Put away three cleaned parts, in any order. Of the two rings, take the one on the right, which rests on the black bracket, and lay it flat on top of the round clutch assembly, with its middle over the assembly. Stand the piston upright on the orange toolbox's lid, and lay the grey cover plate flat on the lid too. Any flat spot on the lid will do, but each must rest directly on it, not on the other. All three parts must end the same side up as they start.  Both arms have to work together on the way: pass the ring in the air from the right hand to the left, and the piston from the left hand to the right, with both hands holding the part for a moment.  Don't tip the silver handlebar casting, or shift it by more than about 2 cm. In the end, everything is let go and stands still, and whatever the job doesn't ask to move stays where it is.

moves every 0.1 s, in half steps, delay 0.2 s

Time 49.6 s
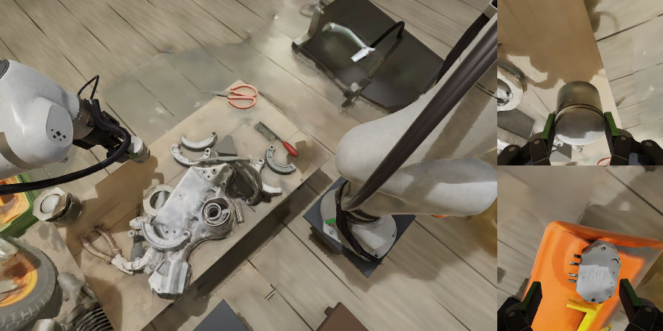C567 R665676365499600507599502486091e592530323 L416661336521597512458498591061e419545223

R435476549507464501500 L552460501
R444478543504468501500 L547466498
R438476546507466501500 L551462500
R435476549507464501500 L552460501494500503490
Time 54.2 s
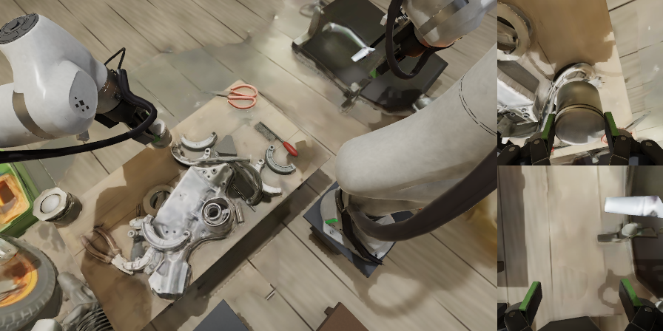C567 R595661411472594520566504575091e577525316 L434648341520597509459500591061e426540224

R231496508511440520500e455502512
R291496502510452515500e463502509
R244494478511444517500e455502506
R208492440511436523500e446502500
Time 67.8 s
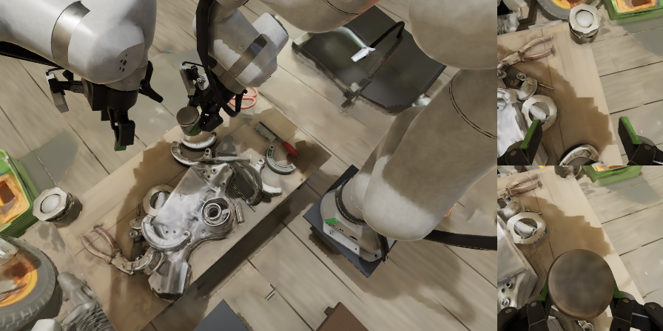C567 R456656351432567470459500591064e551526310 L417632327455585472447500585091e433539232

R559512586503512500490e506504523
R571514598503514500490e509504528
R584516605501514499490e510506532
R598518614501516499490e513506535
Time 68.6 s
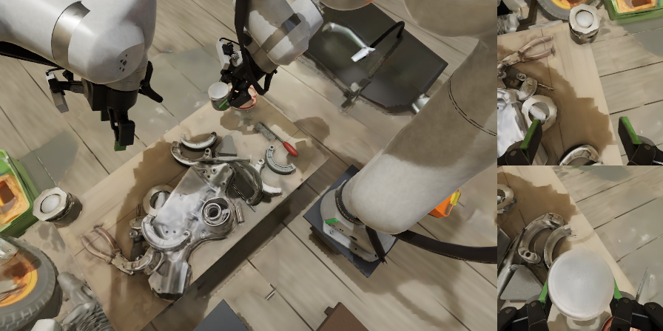C567 R480659379431570483474498597064e556526316 L417632327455585472446500584091e433539232

R668524612501524499490e536510546
R680524605500524500490e543512548
R692524593500524500490e548512548
R703524579499526501490e557514545
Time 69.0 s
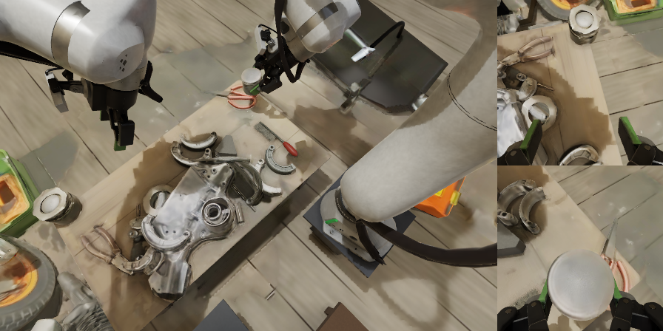C567 R507662395431572493487497599064e562527321 L417632327455585472446500584091e433539232

R713524563499526501490e563514539
R720524545499528501490e570514535
R721524527500528503490e575514529
R722524508499528504490e581514521
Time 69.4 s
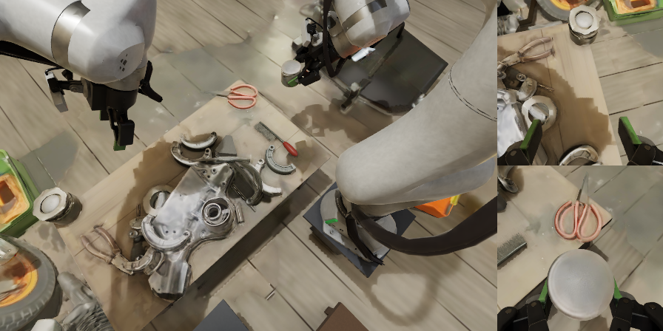C567 R541666405432573503501497600064e571528325 L416632327455585472446499584091e433539232

R719522488499528504490e585516514
R718522470497528506490e588516505
R710520452499528507490e589516495
R700520436500528508490e589516487
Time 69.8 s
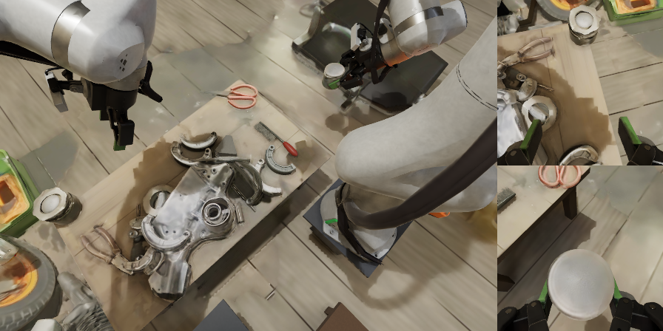C567 R576669402434574513517498598064e582529325 L416632327455585472447500585091e433539232

R689518422500528508490e589516478
R676516410500528508490e586516470
R660514400501528510490e582516463
R646512391503526508490e576516454
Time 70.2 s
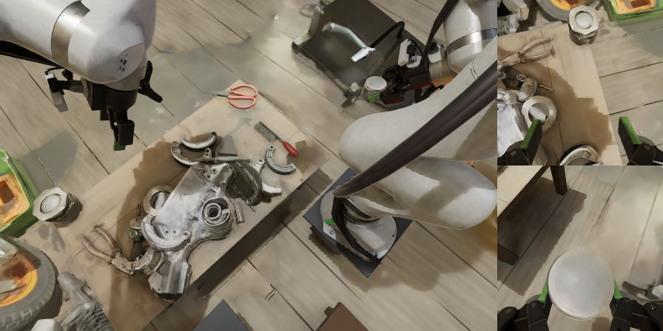C567 R607672389436573523532499595064e594530321 L416632327455585472447500585091e433539232

R632512386504526510490e573516449
R615510383504524510490e566516444
R601510383504524510490e560516442
R587508386506522508490e555516439
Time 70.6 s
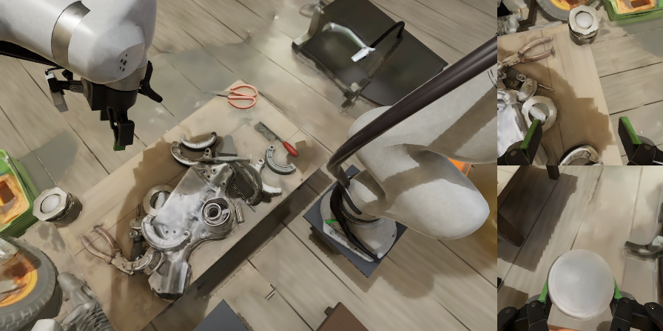C567 R629674369438572532546500589064e603531314 L416632327455585472447500585091e433539232

R574506391506520508490e549516439
R561504398509518508490e542514440
R552504405509518508490e536514443
R542504415507516507490e531514446
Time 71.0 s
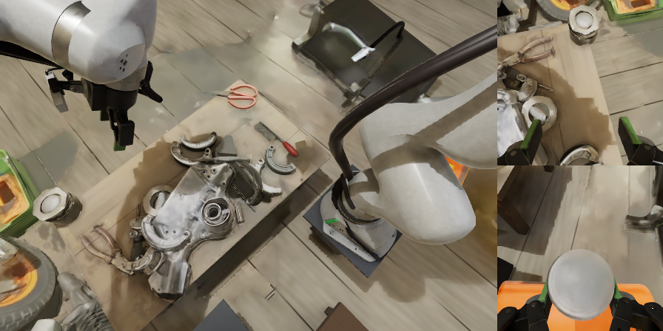C567 R641676349441571539556501583064e609533305 L417632327455585472447500585091e433539232

R533502426507514507490e527514450
R526502439509510506490e522512457
R521500453509508506490e520512463
R515500467507506504490e517510472
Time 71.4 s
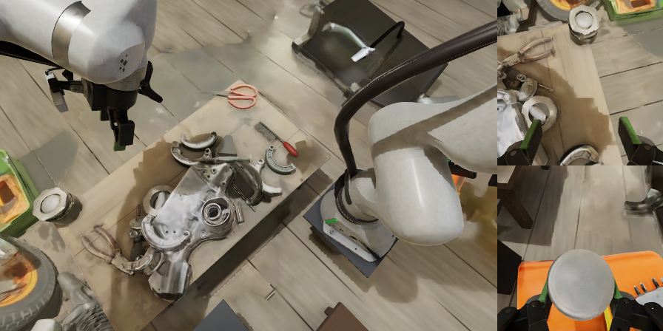C567 R646677335444569545563501577064e612533297 L417632327455585472447500585091e433539232

R511498483507504504490e514510480
R508498497506500503490e513508487
R507496504506500503490
R507496510506498503490
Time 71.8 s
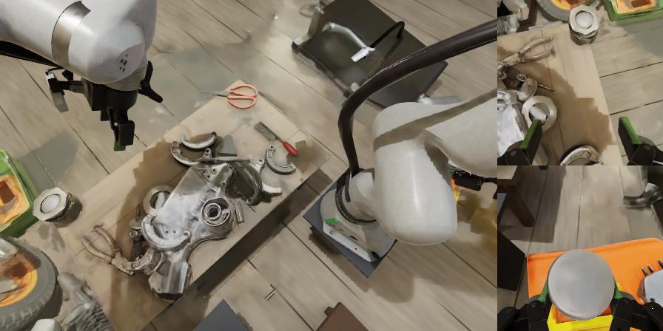C567 R647677329445568548566501575064e613534294 L417632327455585472447500585091e433539232

R507496510506498503490
R507496507
R507498507
R507498504
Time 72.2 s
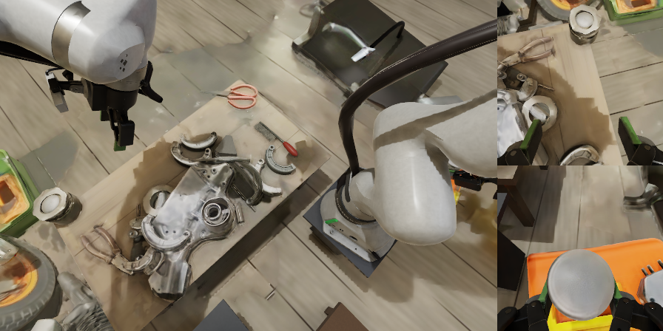C567 R647677330444568547565501576064e613534294 L417632327455585472447500585091e433539232

R506500503
hold
hold
hold
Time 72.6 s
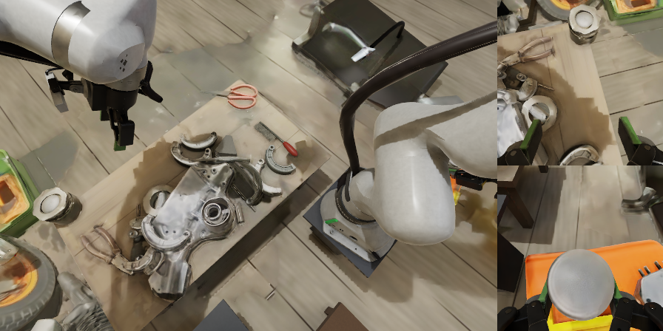C567 R648676330444567549565500576064e614535293 L417632327455585472447500585091e433539232

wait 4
R499508499
R500518500
R500538503
R503558503 Le477512497
R506574503 Le472516497
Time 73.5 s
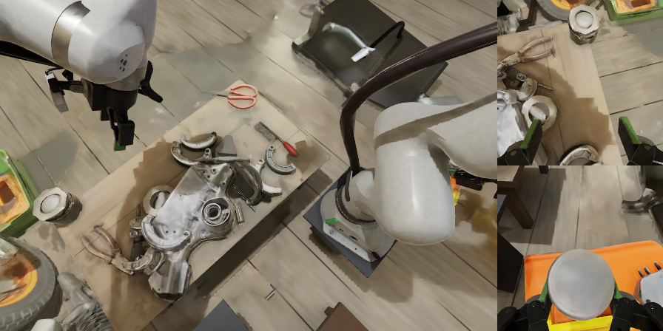C567 R648677331443566549565500576064e616536293 L417632327455585472447500585091e433539232

R510584504e561548478
R510580504e556546474
R510572504
R510558501
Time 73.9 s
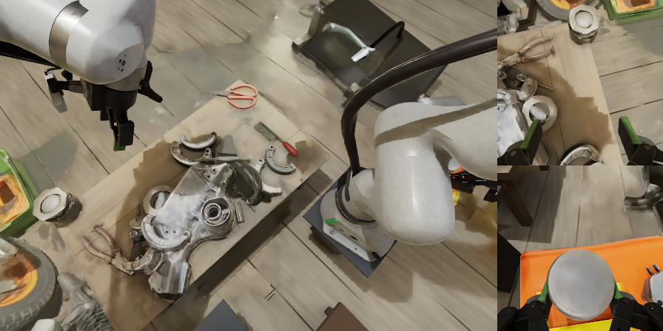C567 R647686331442566548564500577064e621540291 L417631327455585472447500585091e432540232

R510546501 Le466522503
R510536501 Le469522503
R510528501 L500498503
R508522500
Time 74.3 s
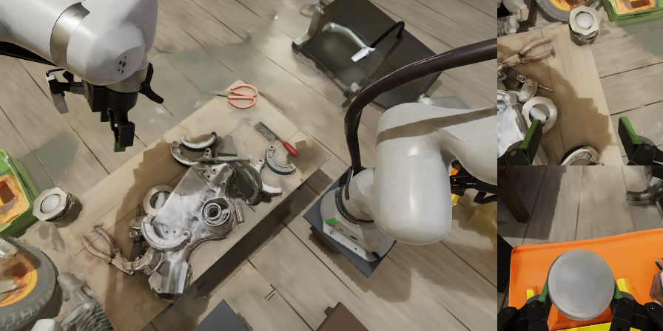C567 R647692331442565549565500576064e626544289 L417632327454584472447499585091e429542232

R507518499e506508489
R504516499e504506487
R504514499 L501496499
R503512497496504499514 L501496499
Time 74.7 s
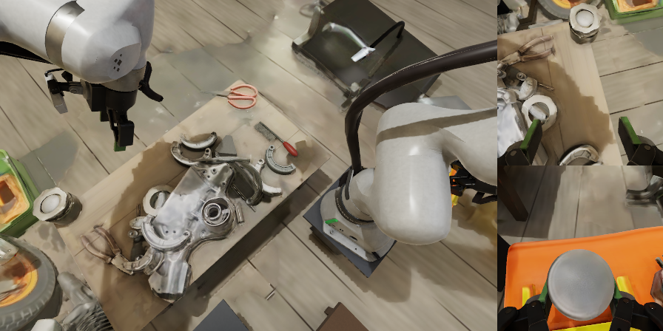C567 R648693331442565549564499577064e627545288 L416632327456585472446500584091e427544232

R501512499496504499513
R501512499494504497513
R497508500497502500506
R493500501
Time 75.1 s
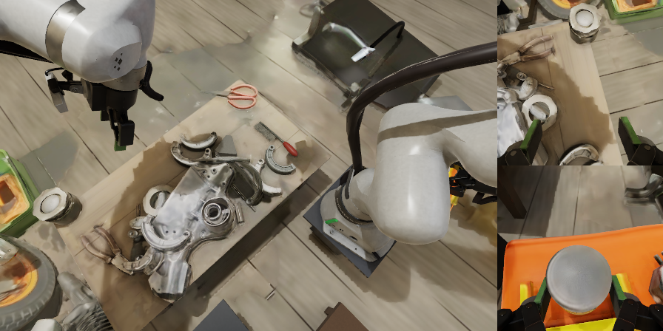C567 R649695331444567549565499576077e627546287 L417632327456585472447500584091e427544232

R494496500
R496496499
R497494500
R497494500
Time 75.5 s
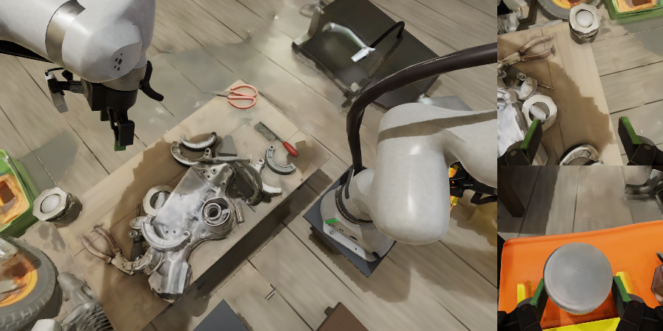C567 R649695331444567549566500575077e628546287 L417632327456585472447500584091e427544232

R497494500
R499496499
R499496499
R499496499
R503486494
R508474491
R518452481
R528432474 Le486510500
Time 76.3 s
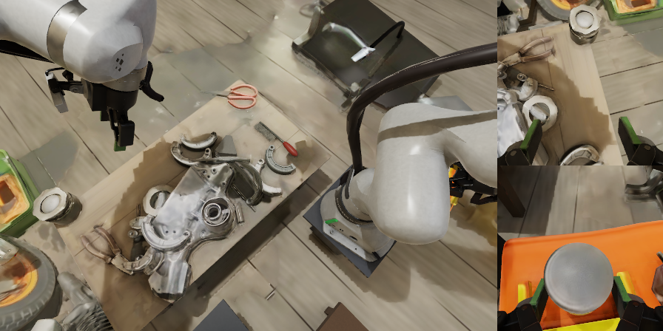C567 R649695331444567549565500576077e627545287 L417632327455585472447500585091e427543232

R532420473 Le483512500
R534420474
R530430479 L506502503
R523442483 L506504503
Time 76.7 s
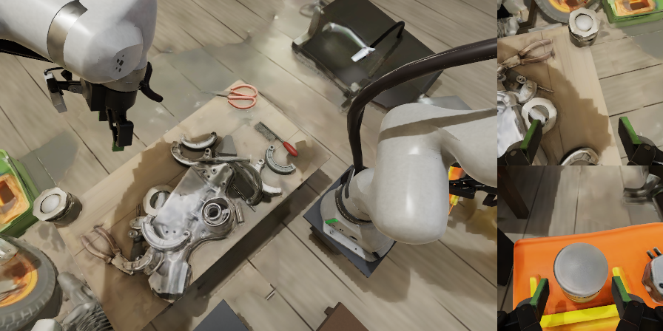C567 R652686327444567549566500576077e623542287 L416631327454584472447499585091e427543232

R518456487 L504504501
R515464490 L501504501
R514472491 Le477518500
R514474491e492492514 Le480516500
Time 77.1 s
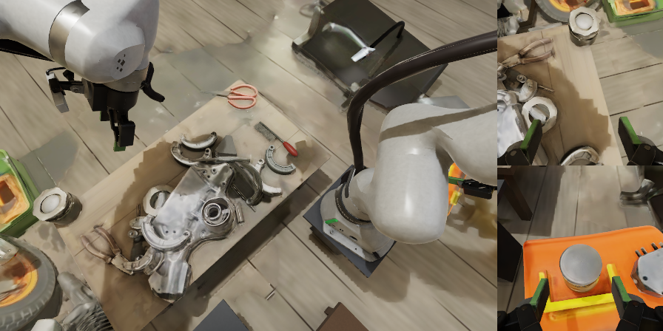C567 R655679326444567549565500576077e619538287 L417632327454584472447499585091e425544232

R514474491e493494516
R516474493
R516474498
R514478503 L501496501
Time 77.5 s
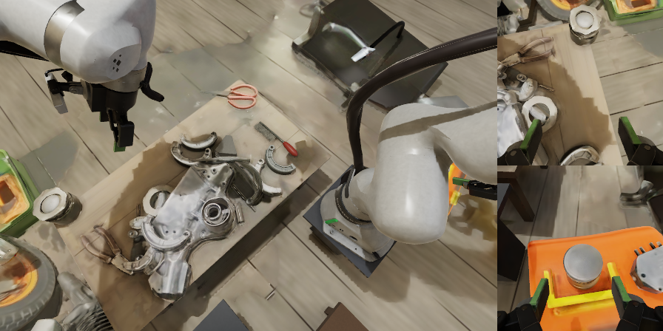C567 R655676324444567549566501575077e617537287 L416632327456585472447500584091e423546232

R511484503 L501496501
R510488504 L500496500
R509492506
R509492506
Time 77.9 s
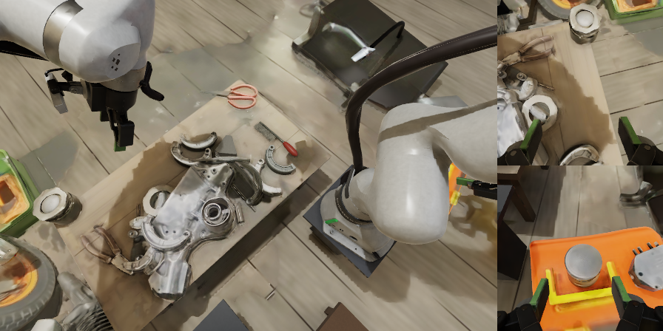C567 R656674323444567548566500575077e616537288 L417632327456585472447500585091e423547232

R509494506
R509496506
R506498506
R503500503
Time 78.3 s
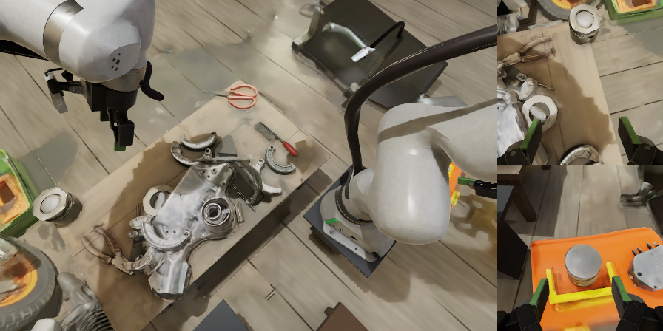C567 R657673323443567548565501576077e616536289 L417632327456585472447500585091e423547232

hold
hold
hold
hold
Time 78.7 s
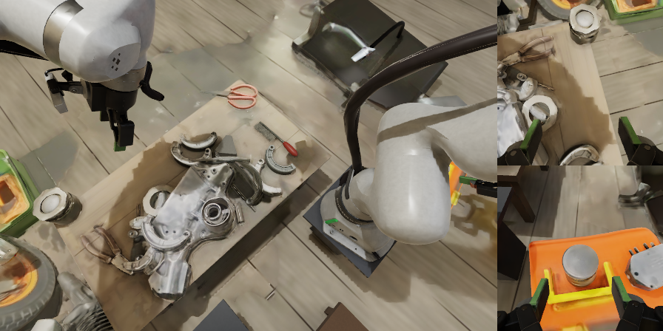C567 R657673324444567549566500575077e616537289 L417632327455585472447500585091e423547232

hold
hold
hold
hold
hold
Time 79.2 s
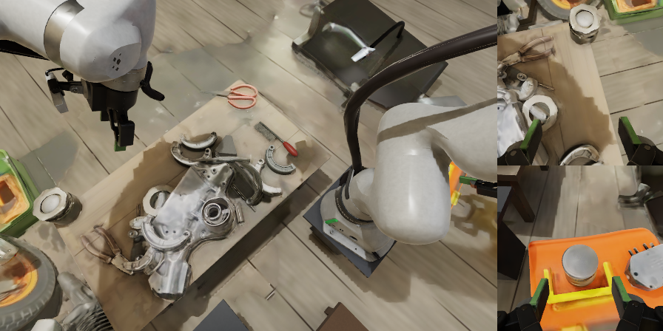C567 R657673324444567549565500576077e616537289 L417632327455585472447500585091e423546232

hold
hold
hold
hold
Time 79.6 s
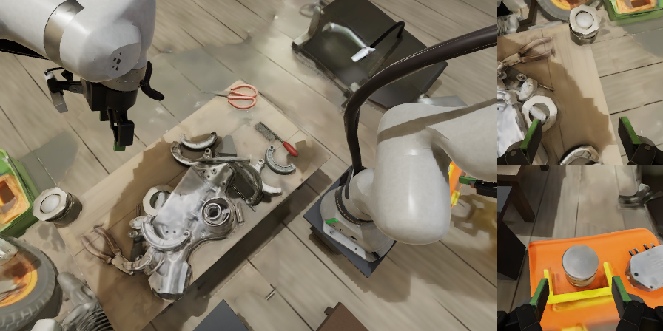C567 R657673324443566549565500576077e617537289 L416632327455585472447500585091e423546232

hold
hold
hold
hold
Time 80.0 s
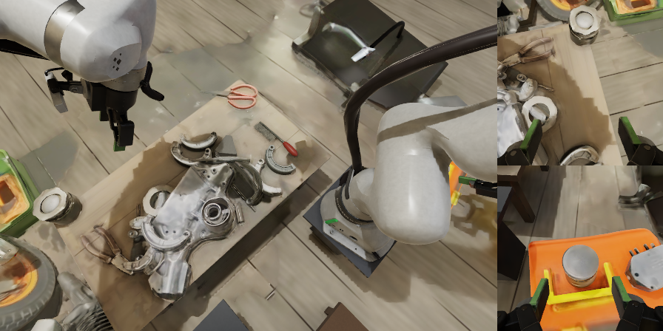C567 R657673324443566549565500576077e617537289 L416632327455585472447500585091e423546232

done
